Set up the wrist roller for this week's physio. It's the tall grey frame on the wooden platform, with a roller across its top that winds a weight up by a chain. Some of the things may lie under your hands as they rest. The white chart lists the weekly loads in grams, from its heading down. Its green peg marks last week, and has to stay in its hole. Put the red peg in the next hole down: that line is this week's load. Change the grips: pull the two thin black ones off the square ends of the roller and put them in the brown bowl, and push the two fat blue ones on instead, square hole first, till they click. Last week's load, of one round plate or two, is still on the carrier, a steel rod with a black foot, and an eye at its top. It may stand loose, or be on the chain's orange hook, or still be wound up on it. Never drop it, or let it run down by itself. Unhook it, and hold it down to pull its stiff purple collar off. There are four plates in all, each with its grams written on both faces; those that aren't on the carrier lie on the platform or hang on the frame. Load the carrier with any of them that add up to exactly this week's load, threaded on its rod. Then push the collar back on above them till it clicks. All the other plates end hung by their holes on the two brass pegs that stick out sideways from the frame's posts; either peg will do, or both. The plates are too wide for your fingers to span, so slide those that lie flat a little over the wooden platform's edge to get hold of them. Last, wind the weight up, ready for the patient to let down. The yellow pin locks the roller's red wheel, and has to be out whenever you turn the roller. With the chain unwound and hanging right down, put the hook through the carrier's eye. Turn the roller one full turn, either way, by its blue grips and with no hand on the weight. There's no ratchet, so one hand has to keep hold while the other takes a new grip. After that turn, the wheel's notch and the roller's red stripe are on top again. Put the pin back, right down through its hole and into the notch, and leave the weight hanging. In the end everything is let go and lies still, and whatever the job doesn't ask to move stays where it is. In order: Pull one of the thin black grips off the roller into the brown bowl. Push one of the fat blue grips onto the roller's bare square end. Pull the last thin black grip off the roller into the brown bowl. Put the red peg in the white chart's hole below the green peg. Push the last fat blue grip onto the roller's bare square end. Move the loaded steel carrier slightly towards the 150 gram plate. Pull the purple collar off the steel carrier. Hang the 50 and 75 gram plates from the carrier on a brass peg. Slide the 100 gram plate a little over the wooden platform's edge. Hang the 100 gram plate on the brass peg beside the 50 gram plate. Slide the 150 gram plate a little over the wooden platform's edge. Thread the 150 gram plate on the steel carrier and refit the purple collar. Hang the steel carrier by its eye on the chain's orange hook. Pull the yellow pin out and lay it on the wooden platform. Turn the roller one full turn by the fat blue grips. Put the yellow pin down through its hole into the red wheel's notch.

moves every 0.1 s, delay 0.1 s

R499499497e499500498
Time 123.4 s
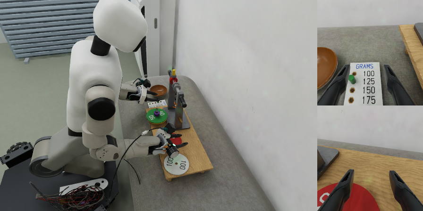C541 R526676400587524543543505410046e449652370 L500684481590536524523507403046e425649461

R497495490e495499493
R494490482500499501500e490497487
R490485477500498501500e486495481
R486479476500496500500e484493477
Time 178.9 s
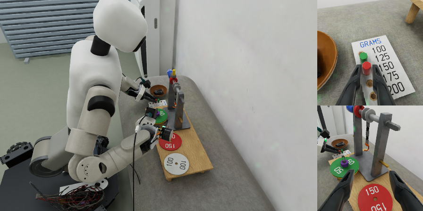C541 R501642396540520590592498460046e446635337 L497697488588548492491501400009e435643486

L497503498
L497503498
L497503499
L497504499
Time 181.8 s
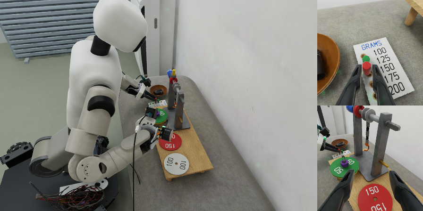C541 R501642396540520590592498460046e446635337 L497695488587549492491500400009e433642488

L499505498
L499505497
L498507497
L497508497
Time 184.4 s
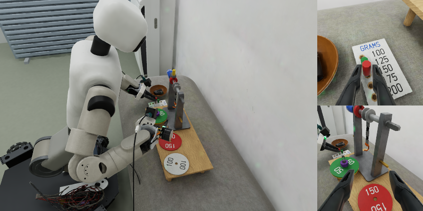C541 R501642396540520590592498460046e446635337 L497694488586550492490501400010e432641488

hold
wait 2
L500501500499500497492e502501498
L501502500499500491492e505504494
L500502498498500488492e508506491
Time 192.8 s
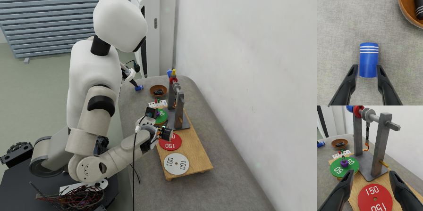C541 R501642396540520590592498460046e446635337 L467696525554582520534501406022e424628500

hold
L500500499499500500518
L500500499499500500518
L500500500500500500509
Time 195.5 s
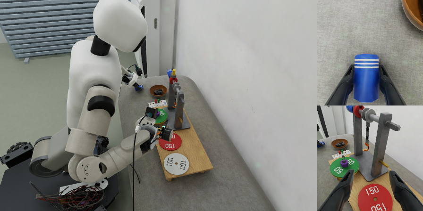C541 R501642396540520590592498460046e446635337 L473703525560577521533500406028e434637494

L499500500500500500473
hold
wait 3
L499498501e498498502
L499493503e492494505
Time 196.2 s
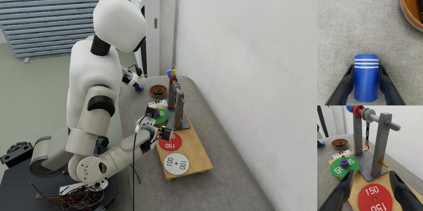C541 R501642396540520590592498460046e446635337 L472702525561577521533500406028e432636495

L499488503e486490509
L500484502e483487510
L500485499e485487509
L500490498e491490506
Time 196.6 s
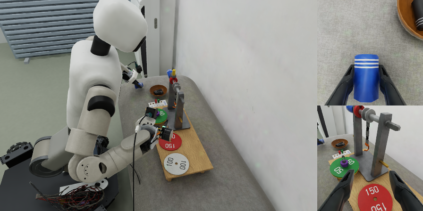C541 R501642396540520590592498460046e446635337 L473697526561577521533500406028e428632498

L499496499e496496503
hold
hold
hold
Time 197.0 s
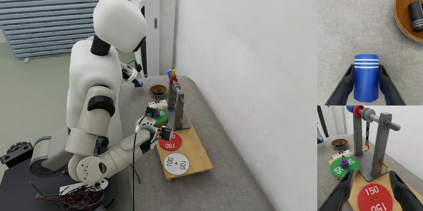C541 R501642396540519590592498460046e446633337 L472696525561577521533500406028e426630499

hold
R500500497e500496497
R502500491500501499500e501489492
R503500490e502488491
R502501495e501494495
hold
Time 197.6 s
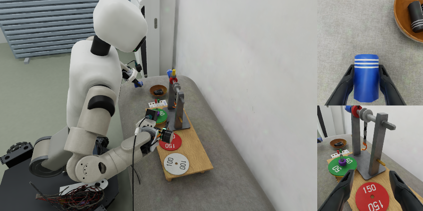C541 R501642394540519589591497459046e447631335 L472696525560577521533500406028e426630499

hold
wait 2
L507497487494502493490e497502498
L519487461482506477490e490504494
L523475446473506465490e484506491
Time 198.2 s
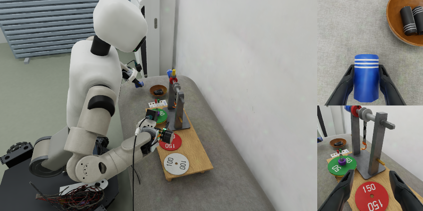C541 R502642394541519589591497459046e447631335 L477693518573568509527483405028e424631498

L514475460478503471490e486504492
L504488484490501488490e494502496
L500498496
hold
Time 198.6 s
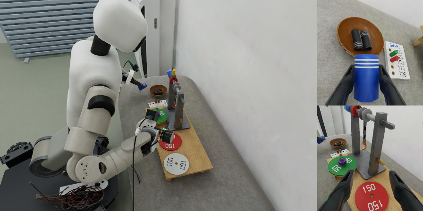C541 R502642393541519589591497459046e447631335 L480686508587548495517459410028e421632496

hold
hold
L504501493499502500490e501502499
L515501476498507499490e505505497
L530498453497514498490e511510495
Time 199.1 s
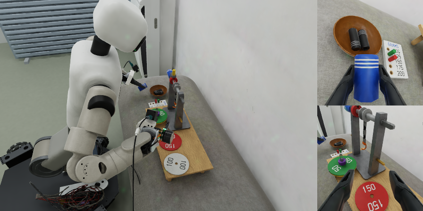C541 R502642393541519589591497459046e447631335 L484687500587548487510458410028e423634494

L541492432496521496490e516513492
L547481417497526494490e522515489
L548468406500529490490e528515488
L543453401502530486490e532513486
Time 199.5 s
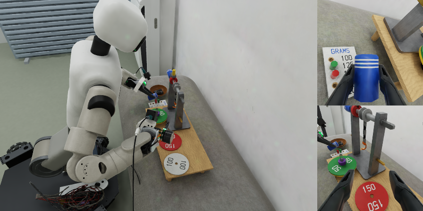C541 R502642393541519589591497459046e447631335 L500680469581541458476456413028e431639491

L533441401505530483490e535511484
L521432407506527479490e537507484
L508428417507524477490e537503484
L496430429507520477490e535500484
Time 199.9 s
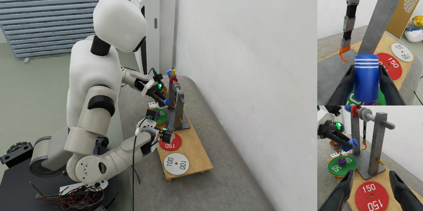C541 R502642393541519589591497459046e447631335 L508653429567525430434477429028e445642484

L488436442505516479490e531497485
L483447456504513482490e526496487
L484460470502509486490e519496490
L489477483501505491490e511497494
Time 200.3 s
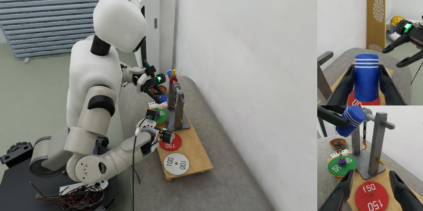C541 R502642393541519589591497459046e447631335 L502630410558513419419501442028e455641479

L495492493501502497490e504499498
L499499498
hold
hold
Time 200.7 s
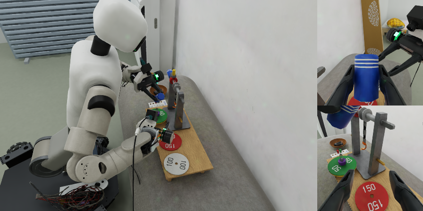C541 R502642393541519589591497459046e447631335 L501628409557512418418504443028e458640477

hold
L501501498501501499490e503499499
L505506493507503498490e509496497
L511512487514504496490e519491493
L516515484521505494490e526485490
L520518484527506492490e530480487
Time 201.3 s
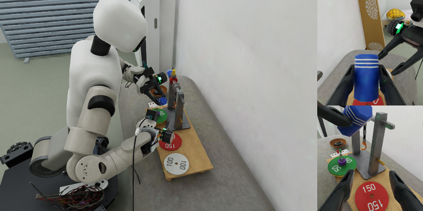C541 R502642393541519589591497459046e447631335 L505633404553525419415519450028e464636474

L525517487530505490490e531475485
L528515492532503488490e530471484
L530510498533501486490e526469483
L531505503532499486490e521469483
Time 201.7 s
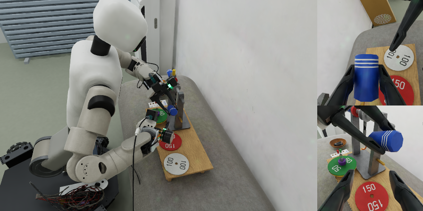C541 R502642393541519589591497459046e447631335 L517640401557551435420552471028e475626468

L530499507527498487490e516473485
L524496508521498489490e510479489
L514496506513498493490e506487493
L505498502505499497490e502495497
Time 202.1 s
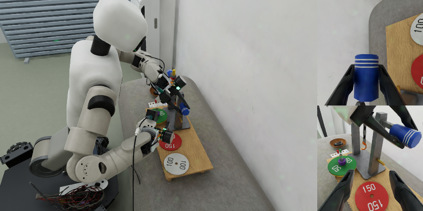C541 R502642393541519589591497459046e447631335 L527639403567558454430571487028e480617463

hold
hold
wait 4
L499500504500500500506
L499500507
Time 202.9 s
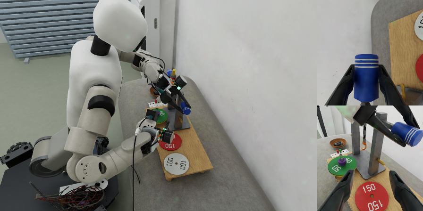C541 R502642393541519589591497459046e447631335 L527639404568558455431571488028e481616464

L499500509
L499500508
L499500507
L499500506
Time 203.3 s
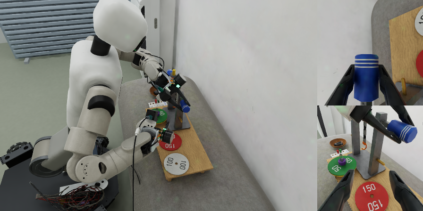C541 R502642393541519589591497459046e447631335 L526639407568558455431572488028e480616466

L499500505
L499500505
L499500505
L499500504
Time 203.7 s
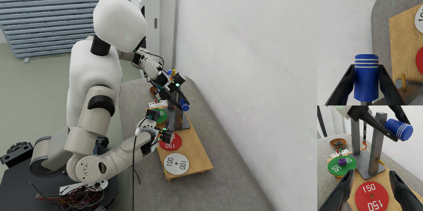C541 R502642393541519589591497459046e447631335 L526639409568558455431572488028e480616468

L499500504
L499500504
L499500503
L499500503
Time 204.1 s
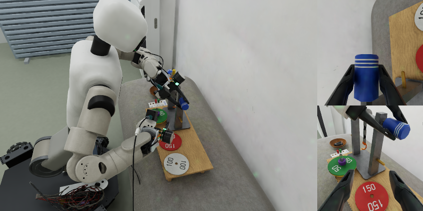C541 R502642393541519589591497459046e447631335 L526639410568558455431572488028e480617470

L499500503
L499500503
L500500503
L500500503
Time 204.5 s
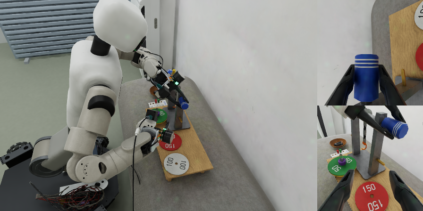C541 R502642393541519589591497459046e447631335 L526639411568558455431572488028e479617471

L499500504
L499500504
L500500503
L500500502
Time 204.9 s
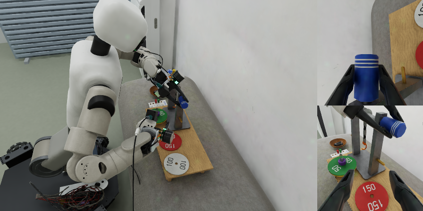C541 R502642393541519589591497459046e447631335 L526639412568558455431571488028e479617472

hold
hold
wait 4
L500500500500499500518
L500500500500499500518
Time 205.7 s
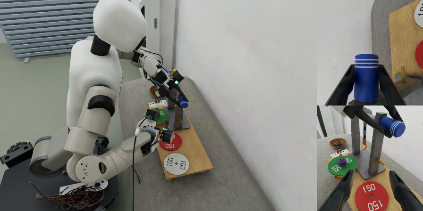C541 R502642393541519589591497459046e447631335 L526639413568558455431571488035e479617472

L499500500500500500511
hold
hold
hold
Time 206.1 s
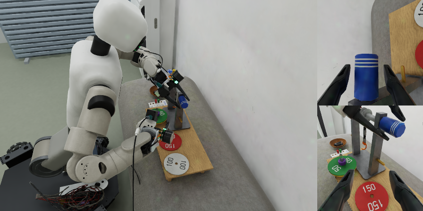C541 R502642393541519589591497459046e447631335 L525639413568558455431571488045e479616473

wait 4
L497497502e500499503
L489490507e498497511
L483484511e496495517
L486486510e496495514
L494493504e498497506
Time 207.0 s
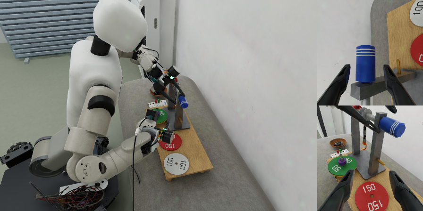C541 R502642393541519589591497459046e447631335 L519634416568558455431571488045e478615477

L499498501
hold
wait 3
L497502498498501502500e499502501
L488507496491504507500e494509506
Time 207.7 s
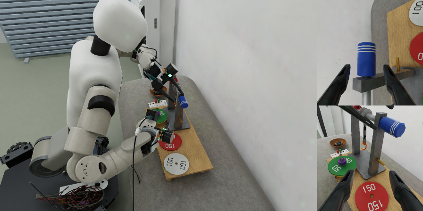C541 R502642393541519589591497459046e447631335 L519634416567558454430570487045e476617479

L476512494481507513500e487517512
L466513493473507518500e480524516
L460509494468506521500e473527518
L457502497465505522500e467527518
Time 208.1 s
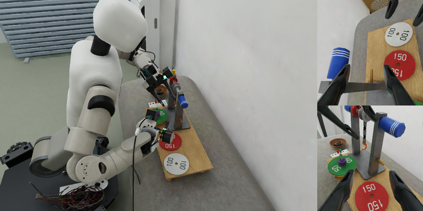C541 R502642393541519589591497459046e447631335 L505638413546550427413543475045e469624484

L458494502463502521500e463524518
L463488506464499520500e462519517
L469486509468497518500e463514514
L477486511474496515500e468509511
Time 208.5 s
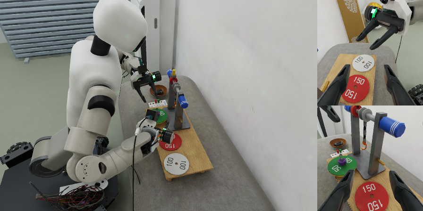C541 R502642393541519589591497459046e447631335 L488632416535514407407494464045e454632492

L484489510480496511500e475505508
L491493507488497506500e485502505
L497498503496499503500e494501502
hold
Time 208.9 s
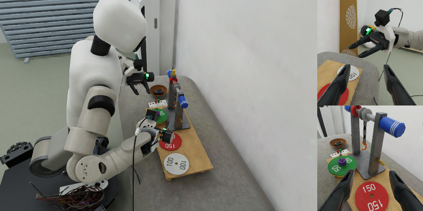C541 R502642393541519589591497459046e447631335 L485629418538503407409481462045e448634494

hold
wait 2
L501501500500500499500e500500500
L505505501501499498500e501500499
L510510503501498496500e502500499
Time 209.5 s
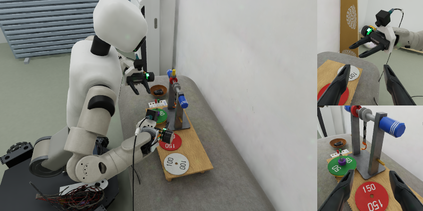C541 R502642393541519589591497459046e447631335 L486630419539503408409482461045e448634494

L513515504501499495500e503500499
L515520506502499494500e504500498
L516524508503499493500e505500498
L516528510504501493500e506500498
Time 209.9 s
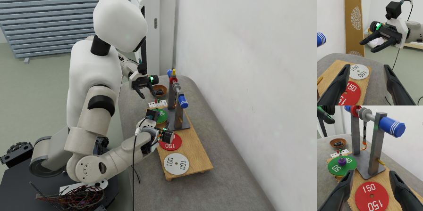C541 R502642393541519589591497459046e447631335 L493640422540501409409493460045e449634493

L514531512505502493500e507500497
L511533514506503494500e507499497
L507534517506505496500e507499497
L505534520506506498500e507499497
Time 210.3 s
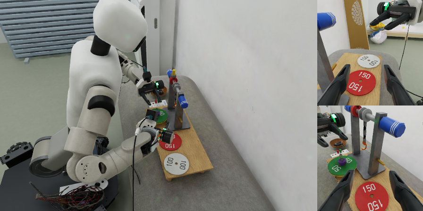C541 R502642393541519589591497459046e447631335 L497652427536504407407503464045e452634492

L502533521507506500500e507499497
L500530522507506501500e506499497
L499527523506506502500e506499497
L498523522505505504500e506499497
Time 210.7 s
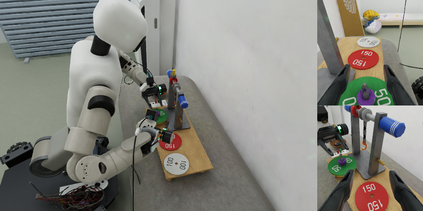C541 R502642393541519589591497459046e447631335 L497665437527513405404505473045e454633491

L497519520505504504500e505499498
L497514517504503504500e504499498
L498510513503502503500e503500499
L499506507e502500499
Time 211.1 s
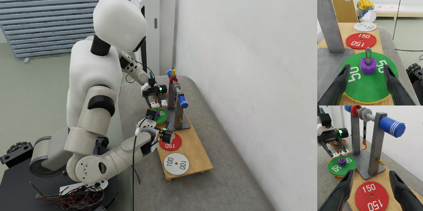C541 R502642393541519589591497459046e447631335 L497671445522520405403501477045e455633491

L499502502e501500499
hold
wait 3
L502500492e503501497
L505500477500501501500e507503491
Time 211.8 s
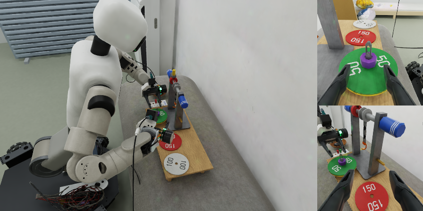C541 R502642393541519589591497459046e447631335 L497672444522521405403501477045e456633490

L504499472e508504490
L502499484e504502495
L500499496
hold
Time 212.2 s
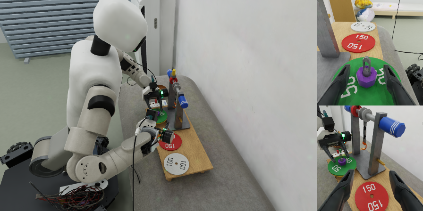C541 R502642393541519589591497459046e447631335 L497672437521521404402500479045e458634487

hold
hold
hold
L501500500500500500460
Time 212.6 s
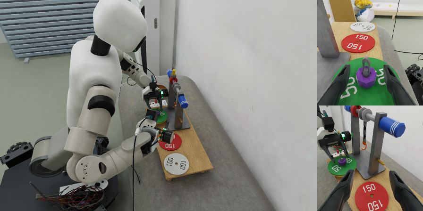C541 R502642393541519589591497459046e447631335 L497672437521521404402500479045e458634488

L500500500500500500460
L500500500500500500470
L500500500500500500490
L500500500500500500492
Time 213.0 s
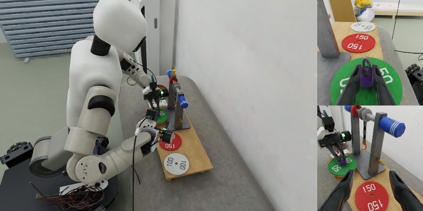C541 R502642393541519589591497459046e447631335 L498672437521521404402500479009e458633488

L500500500500500500492
L500500500500500500492
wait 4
L500496500e499499502
L500488500e497496508
L500485500e497495508
L500492500e499497504
L501497500
